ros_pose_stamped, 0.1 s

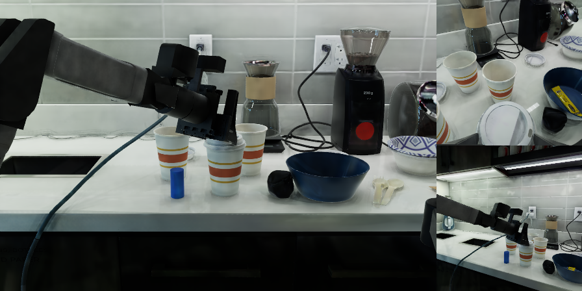R 595 11 129, 93 2 -36, 2 -100 0, 74. Camera -123 -501 374, 78 56 -28, 58 -81 0
pose: {position: {x: 0.5951, y: 0.0113, z: 0.1285}, orientation: {x: -0.826, y: -0.010, z: -0.564, w: 0.005}}
gripper: {position: 0.0740}

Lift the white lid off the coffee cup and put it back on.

pose: {position: {x: 0.5950, y: 0.0109, z: 0.1350}, orientation: {x: -0.826, y: -0.008, z: -0.564, w: 0.006}}
